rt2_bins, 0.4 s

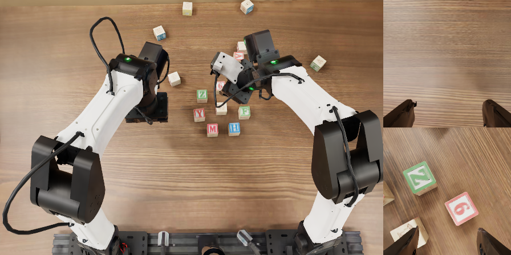R 418 -64 82, 26 44 -86, 89 -45 4, 46. L 318 144 104, 0 1 -100, 2 -100 -1, 52. Camera 25 27 895, 32 1 -95, -1 -100 -1

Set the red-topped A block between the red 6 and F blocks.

0 159 115 126 120 135 74 125 128 128 128 128 128 128 108
